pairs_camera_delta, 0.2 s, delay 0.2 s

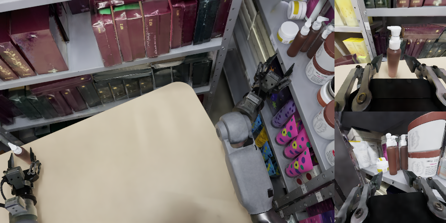R 378 -165 1090, 61 -73 31, 79 56 -24, 61. L -491 139 1135, -31 -74 60, 95 -29 13, 62. Camera 1181, 0 -40 -92

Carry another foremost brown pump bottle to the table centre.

R: position x=+40 y=-42 z=+17 rotation rx=+0.0 ry=+0.2 rz=+0.4 grip=+1 | L: position x=+7 y=+14 z=-13 rotation rx=+0.1 ry=+0.0 rz=+0.0 grip=+2
